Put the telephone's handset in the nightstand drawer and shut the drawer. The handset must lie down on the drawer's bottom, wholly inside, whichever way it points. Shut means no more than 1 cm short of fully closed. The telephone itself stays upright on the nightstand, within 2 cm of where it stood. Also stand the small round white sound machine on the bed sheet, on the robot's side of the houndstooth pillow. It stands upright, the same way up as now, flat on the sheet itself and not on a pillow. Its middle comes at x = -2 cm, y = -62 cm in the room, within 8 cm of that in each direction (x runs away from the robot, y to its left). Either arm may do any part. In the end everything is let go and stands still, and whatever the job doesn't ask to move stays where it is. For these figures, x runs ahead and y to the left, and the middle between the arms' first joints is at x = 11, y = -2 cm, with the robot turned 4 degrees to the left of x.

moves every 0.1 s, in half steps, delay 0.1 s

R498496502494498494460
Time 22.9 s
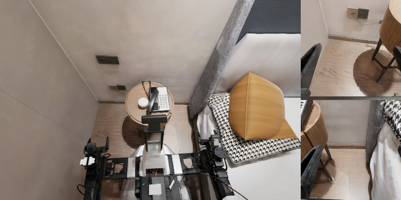C561 R589715315499520598600501501101 L419719303489524596599500511101

R496492506491496487460
R493486512485492481460
R493484514479490477475
R493484518477488477487
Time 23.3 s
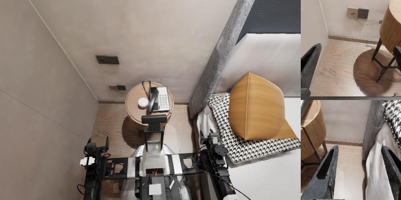C561 R588713316498526596600491505053 L419719303489524596599500511101

R491484519479488477500
R489488521479486477500
R492488524479486479500
R490490525477484479500
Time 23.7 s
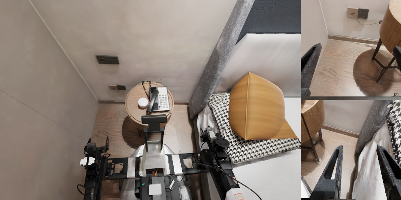C561 R587710320495540592596476515045 L419719303489524596599500511101

R482490525477478479500
R484492527479480481500
R482494527481478481500
R480496529481476481500
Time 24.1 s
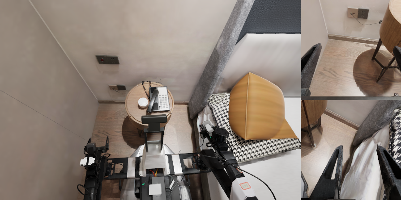C561 R584708324490553584588466532045 L419719303489524596599500511101

R480498529481474483500
R478500531481474483500
R486502533481480483500
R470504530481468485500
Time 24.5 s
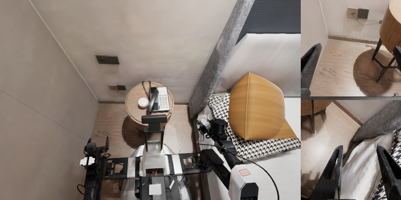C561 R580708329484564575576460551045 L419719303489524596599500511101

R470506530481468485500
R470508530483470485500
R466510530483468485500
R464512528483466487500
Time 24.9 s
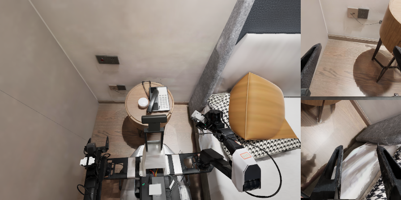C561 R574708335476574563559460570045 L419719303489524596599500511101

R464514530483466487500
R464518528485466487500
R462520528485466489500
R460522524485466489500
